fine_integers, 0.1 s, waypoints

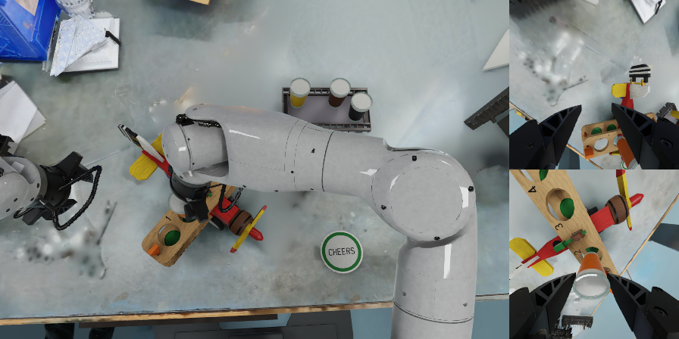R 354 140 220, -8 25 -96, -94 -34 -1, 52. L 380 339 237, 24 -11 -96, 74 -62 26, 59. Camera 120 6 1026, 34 -2 -94, -5 -100 0
35405,14050,22025,-24235,17028,3185,5169,38043,33935,23711,26479,12429,2501,5890

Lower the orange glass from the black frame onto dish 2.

35205,14060,21225,-24361,17048,3063,1055,37955,33951,23708,26472,12440,2503,5966
